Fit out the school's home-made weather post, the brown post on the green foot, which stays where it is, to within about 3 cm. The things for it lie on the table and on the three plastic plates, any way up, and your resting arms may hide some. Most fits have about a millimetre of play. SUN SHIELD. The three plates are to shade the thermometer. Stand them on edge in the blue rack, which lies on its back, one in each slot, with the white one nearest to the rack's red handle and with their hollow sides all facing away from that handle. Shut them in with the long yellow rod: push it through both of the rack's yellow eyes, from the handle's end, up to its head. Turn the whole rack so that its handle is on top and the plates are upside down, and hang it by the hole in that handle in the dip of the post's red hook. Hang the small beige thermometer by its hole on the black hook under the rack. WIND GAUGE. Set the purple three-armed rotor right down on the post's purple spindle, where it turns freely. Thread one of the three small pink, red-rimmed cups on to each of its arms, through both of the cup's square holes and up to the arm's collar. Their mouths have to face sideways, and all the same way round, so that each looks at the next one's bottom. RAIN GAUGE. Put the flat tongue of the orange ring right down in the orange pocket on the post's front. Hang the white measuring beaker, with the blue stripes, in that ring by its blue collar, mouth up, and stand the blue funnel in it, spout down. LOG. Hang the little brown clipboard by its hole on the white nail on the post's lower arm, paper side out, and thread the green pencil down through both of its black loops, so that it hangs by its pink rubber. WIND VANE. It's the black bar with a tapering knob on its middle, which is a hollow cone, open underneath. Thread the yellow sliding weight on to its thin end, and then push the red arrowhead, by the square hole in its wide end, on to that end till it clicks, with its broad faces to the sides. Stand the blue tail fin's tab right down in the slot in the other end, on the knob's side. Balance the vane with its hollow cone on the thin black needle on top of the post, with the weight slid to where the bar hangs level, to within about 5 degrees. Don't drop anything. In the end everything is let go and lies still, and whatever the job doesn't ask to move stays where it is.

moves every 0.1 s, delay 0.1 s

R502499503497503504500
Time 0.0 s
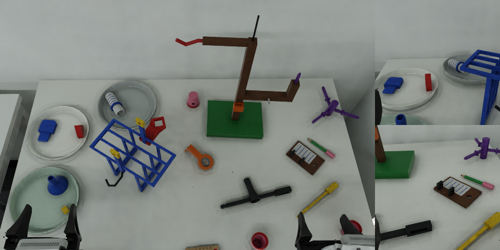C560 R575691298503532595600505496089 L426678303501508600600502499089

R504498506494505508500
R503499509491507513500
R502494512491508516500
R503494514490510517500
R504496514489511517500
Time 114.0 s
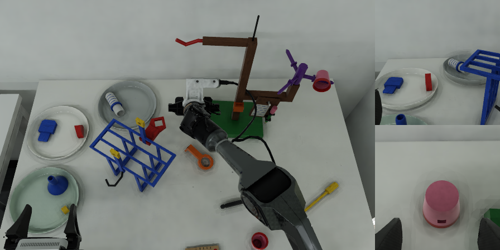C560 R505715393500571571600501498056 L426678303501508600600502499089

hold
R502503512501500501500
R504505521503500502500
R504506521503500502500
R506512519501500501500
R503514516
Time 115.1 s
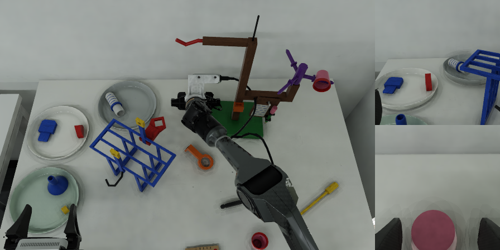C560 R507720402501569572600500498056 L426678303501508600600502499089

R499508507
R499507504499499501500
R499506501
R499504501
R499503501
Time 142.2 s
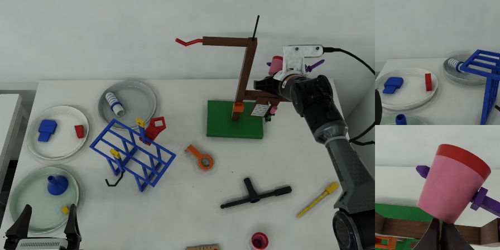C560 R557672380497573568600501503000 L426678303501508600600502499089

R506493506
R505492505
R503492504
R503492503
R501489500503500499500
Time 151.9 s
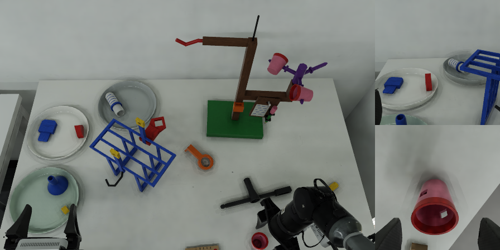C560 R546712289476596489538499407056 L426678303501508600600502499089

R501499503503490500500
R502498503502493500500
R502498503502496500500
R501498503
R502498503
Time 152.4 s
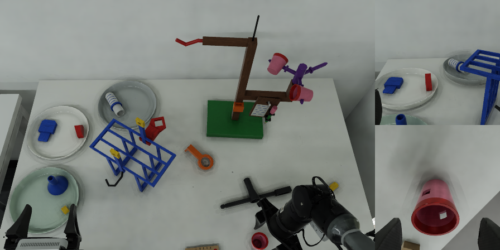C560 R546712289476596488547500412056 L426678303501508600600502499089

R502498503
R501498503
R501498503
R501499502
hold
hold
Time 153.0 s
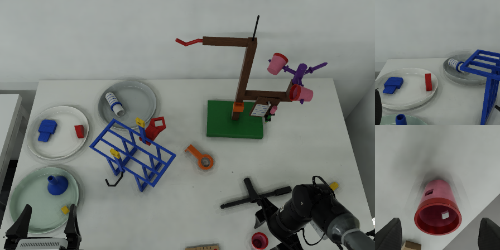C560 R546712290476596488548501412056 L426678303501508600600502499089

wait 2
R498510499500498500500
R496518498500497500500
R496518497
R495519497
R494518497500499501500
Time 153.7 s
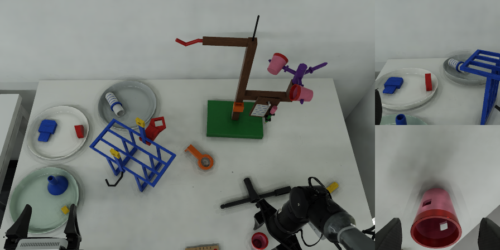C560 R546716290478597488550501413056 L426678303501508600600502499089

R494518497
R495513498
R496511498
R496511498
R496512497
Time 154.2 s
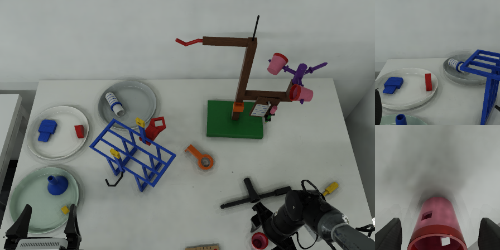C560 R545720289477597488551501414056 L426678303501508600600502499089

R496512497500500500500
R497511497
R497507498
R498503499500499500500
R498502499
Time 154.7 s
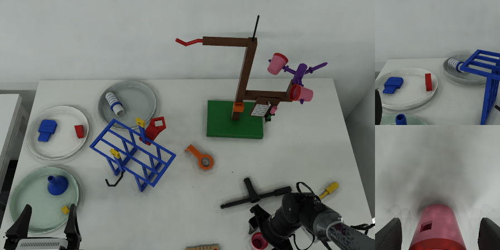C560 R545723289478597488552501414056 L426678303501508600600502499089

R498502499
R498502499
R498501499
R498501499
R498501499
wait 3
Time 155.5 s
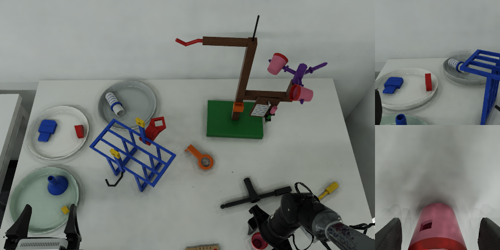C560 R544724289478597487553501415056 L426678303501508600600502499089

hold
hold
hold
R500501499500500500472
R500501500500501500472
R500500500500500500483
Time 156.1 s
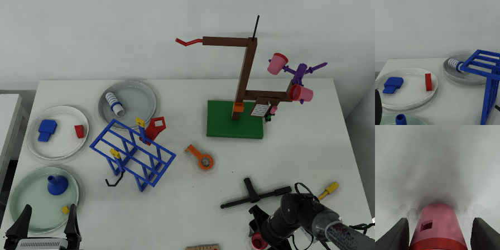C560 R544724289478597487552501415043 L426678303501508600600502499089

R500500500500500500488
R500500500500500500488
R500500500500500500488
R502484503501501500490
R503468506502502500490
R507461510507498500490
R512463514511493499490
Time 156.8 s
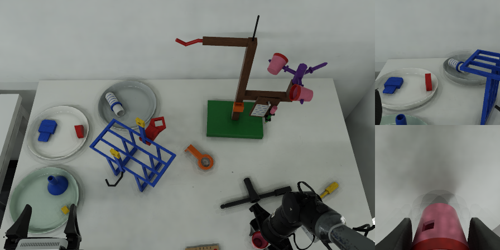C560 R544719289477597489551502414041 L426678303501508600600502499089

R519468522516490497490
R523471529520488496490
R526473534523489494490
R527474537524489493490
R520480531519492494490
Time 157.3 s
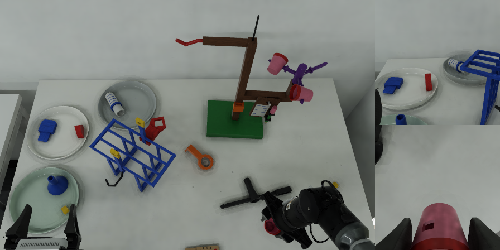C560 R551709297481598506561517422041 L426678303501508600600502499089

R521479534520493493490
R524477538522493491490
R520479533519494492490
R522477536520494491490
R525475540522493490490
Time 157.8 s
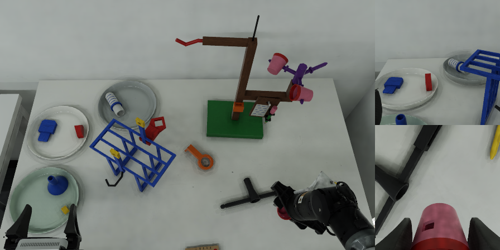C560 R559704305488597522569524432041 L426678303501508600600502499089

R521477536520494491490
R523477540520493489490
R526477543520492487490
R522479539518493489490
R522477541518492488490
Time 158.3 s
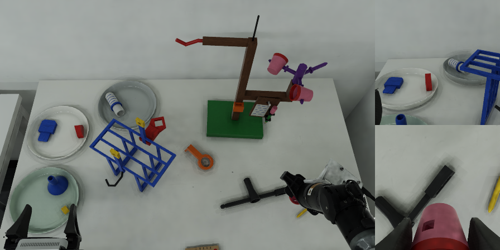C560 R567700315497593538577526442041 L426678303501508600600502499089

R524474544520492486490
R521474540519493488490
R523472543520492486490
R525470546520490485490
R521471542518491487490
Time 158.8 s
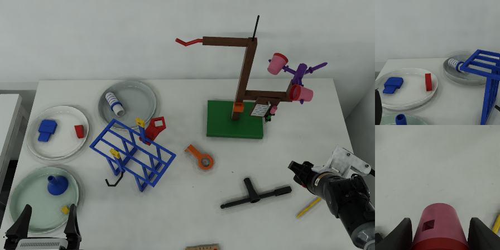C560 R575697325506587549584522451041 L426678303501508600600502499089

R521468544519490485490
R522466546520489483490
R519468541518490485490
R519466543519488484490
R521464546519487483490
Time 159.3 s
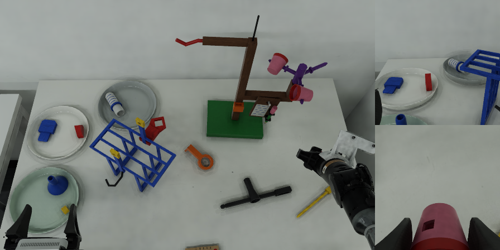C560 R584694336514579560592512462041 L426678303501508600600502499089

R516465540518489486490
R516463542518488484490
R517461544519486482490
R519458548519484479490
R518456549520482478490
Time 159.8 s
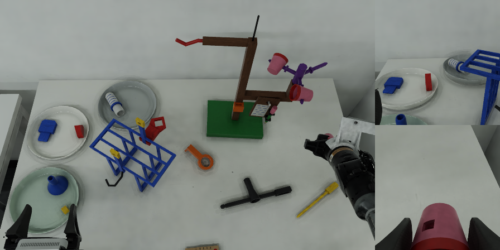C560 R592691347519570568597498475041 L426678303501508600600502499089

R516455548519481477490
R514455546519481477490
R512454544518481477490
R510453543518481477490
R509451542519481477490
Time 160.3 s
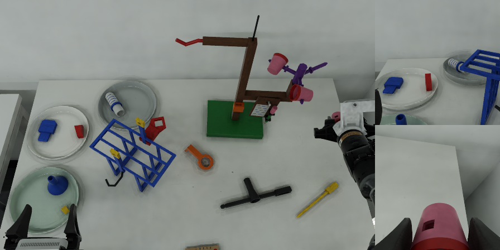C560 R600688361520559578596474495041 L426678303501508600600502499089

R509449542519481477490
R507447542520481478490
R506445542521481478490
R503443541522480479490
R502442540522480479490
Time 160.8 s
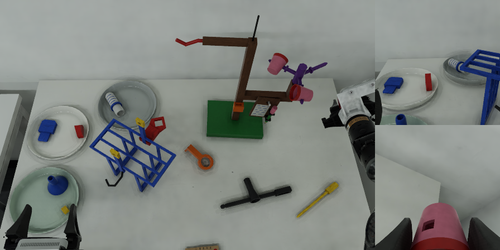C560 R607685375517548586586450511041 L426678303501508600600502499089

R498440537523480479490
R496439534523480479490
R492439529524480480490
R490438526524480480490
R487438521524480481490
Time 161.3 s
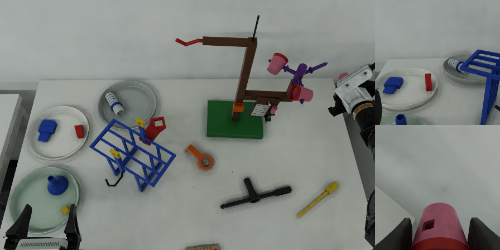C560 R609682388506534594566429522041 L426678303501508600600502499089

R484437518524480481490
R483438513523481483490
R482438509523481484490
R482439504521483487490
R482440501520486489490
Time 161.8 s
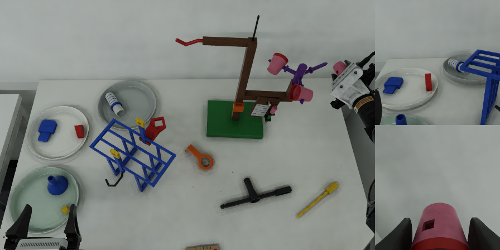C560 R606679396490523597544414525041 L426678303501508600600502499089

R481443497518490493490
R481445495516493497490
R482447494514494500490
R481448494514495502490
R481445494514495502490
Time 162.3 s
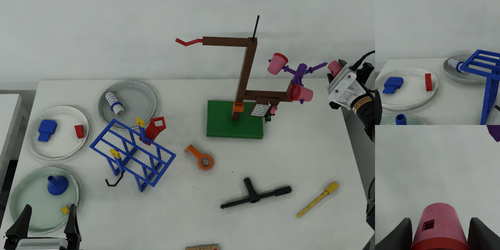C560 R603680396484521596535410526041 L426678303501508600600502499089

R480443494514495502490
R481442494515496502490
R484441495515496502490
R487441495515496501490
R490441496515497501490
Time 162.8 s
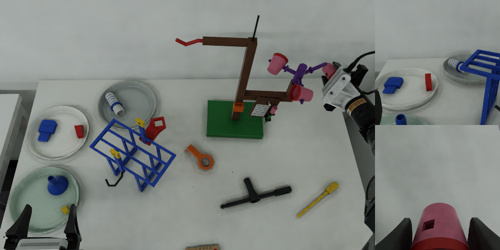C560 R599681395483522596536411527041 L426678303501508600600502499089

R490441496515497501490
R490442496515496501490
R490442496515496501490
R491448496513497501490
R494462498510498501490
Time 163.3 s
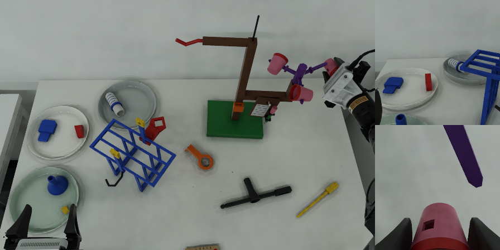C560 R598673395481516597536409522041 L426678303501508600600502499089

R497478499506499501490
R499492500
hold
hold
hold
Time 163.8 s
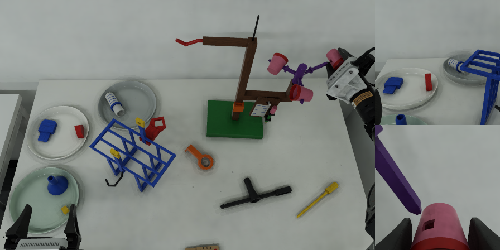C560 R597666395480509598537408516041 L426678303501508600600502499089

R498500499
R496499497501499500490
R493499496
R492501495501499500490
R494504497
R498506498499500500490
R499505499
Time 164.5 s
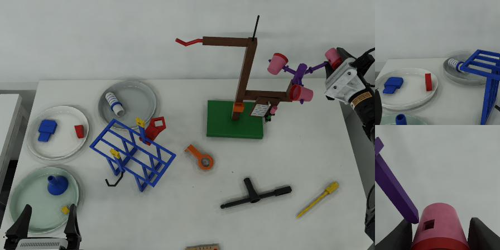C560 R595664394480507598536408514041 L426678303501508600600502499089

R499505499
R499506499
R499506499
R499506499
R499505499
R500503499
R500502500
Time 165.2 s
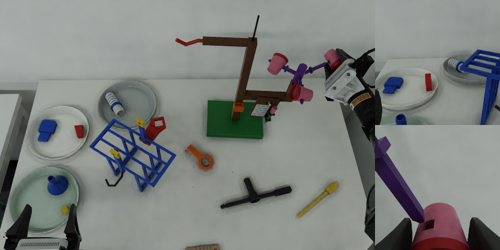C560 R595665394479507598536408514041 L426678303501508600600502499089

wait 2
R499502499
R498503498499501500490
R497503498
R497502498499502499490
R497501498
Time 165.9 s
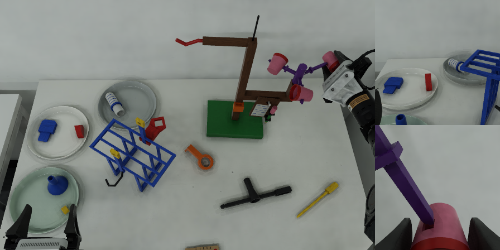C560 R594666393480508598536408516041 L426678303501508600600502499089

R497501498
R495501498
R494501497
R494501497
R494501497
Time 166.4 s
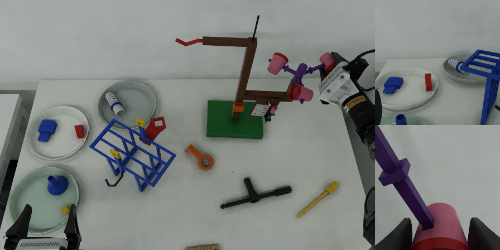C560 R592666392481509598536408515041 L426678303501508600600502499089

R493501497
R494501497
R493501497
R493502497
R493502497
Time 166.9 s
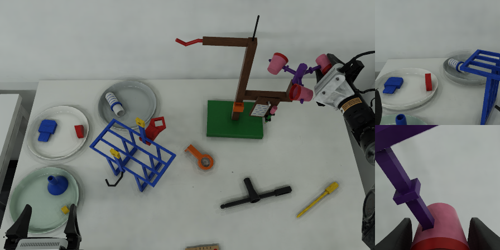C560 R589666391481509598536408515041 L426678303501508600600502499089

R493502497
R493502497
R493502497
R493502497
R492501497500499500490
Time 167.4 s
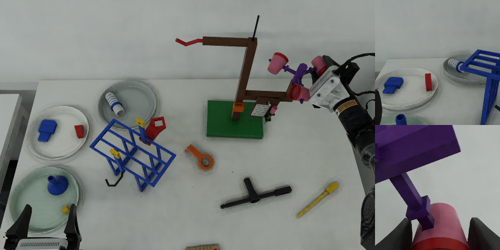C560 R586666389481509598536408515041 L426678303501508600600502499089

R492501497
R493501498
R495500499501499500490
R498500500
hold
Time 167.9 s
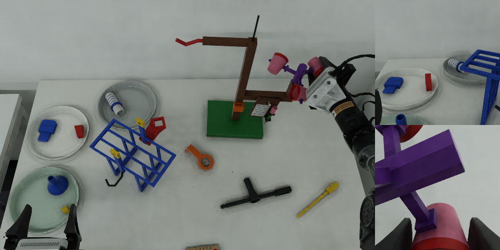C560 R584666388481509598537408515041 L426678303501508600600502499089

hold
hold
R499500500501499499514
R499500500501499499512
R499501500501499500509
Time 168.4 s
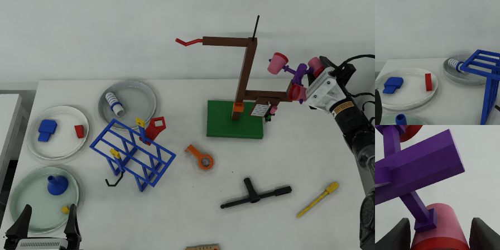C560 R584666388481508598536408515047 L426678303501508600600502499089

hold
hold
R501502501
R505501492500500499500
R508500486
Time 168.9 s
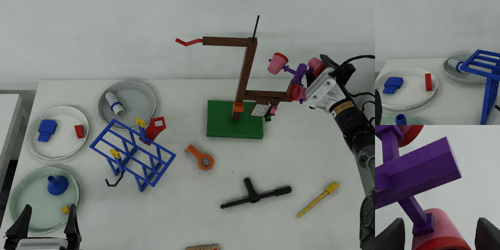C560 R583665388480507598536408514051 L426678303501508600600502499089

R508499486
R505496485
R502495486
R501496486
R501497488
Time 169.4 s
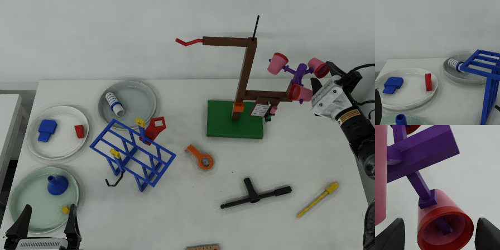C560 R586666382481507598536408514051 L426678303501508600600502499089

R500498489
R500499490
R500500490499500500500
R500500491
R500500494
